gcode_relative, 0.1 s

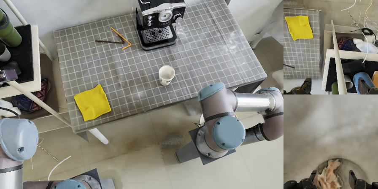R 129 -548 79, 18 18 -97, 50 -86 -7, 63. L 377 357 1158, 48 0 -88, 3 100 1, 87. Camera -25 50 1743, 33 -13 -93, -36 -93 0

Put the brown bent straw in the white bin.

T1 G91 G1 X0.0 Y0.0 Z20.0 A0.0 B0.0 C0.0 S61.7
T2 G91 G1 X0.0 Y0.0 Z0.0 A0.0 B0.0 C0.0 S87.6
